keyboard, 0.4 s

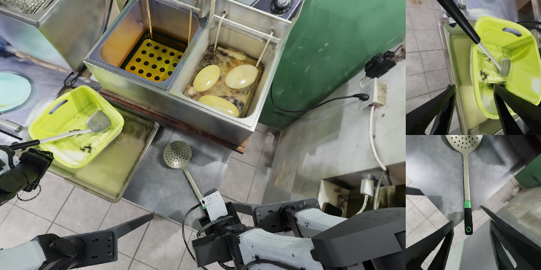R 85 681 -40, -16 93 33, 88 -2 47, 62. L -464 650 110, -21 86 47, 52 -31 80, 63. Camera 801, 7 95 31, 100 -7 0

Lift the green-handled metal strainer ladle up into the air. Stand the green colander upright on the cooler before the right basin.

R> a3 f8 s7 x1 L> x1
